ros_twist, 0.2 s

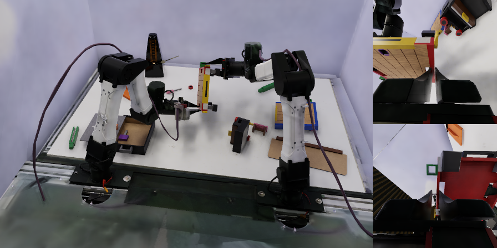R 422 7 215, 25 95 -17, -52 -2 -85, 17. L 334 15 81, 18 -98 -9, -54 -2 -84, 6. Camera -714 -79 863, 77 11 -63, 14 -99 0

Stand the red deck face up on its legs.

right_twist: {linear: {x: -0.010, y: -0.040, z: 0.008}, angular: {x: -0.01, y: 0.00, z: -0.03}}
right_gripper: {position: 0.018}
left_twist: {linear: {x: 0.004, y: 0.002, z: 0.001}, angular: {x: -0.01, y: -0.02, z: 0.00}}
left_gripper: {position: 0.000}
